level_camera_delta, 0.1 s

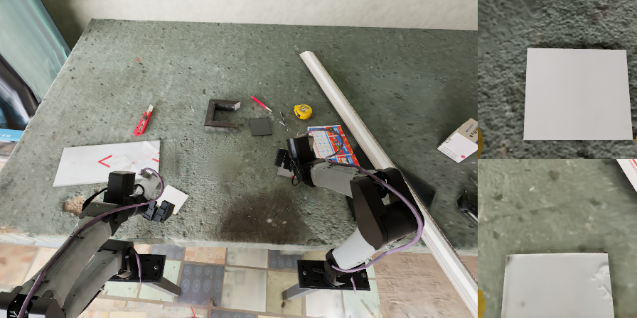R 223 785 497, 11 74 66, 97 5 -23, 94. L -252 786 335, 31 81 50, 89 -5 -46, 94. Camera 835, 2 84 53, 100 -2 0

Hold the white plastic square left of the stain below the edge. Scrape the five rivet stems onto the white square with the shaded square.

R500502500501501499500 L503498501501502498500
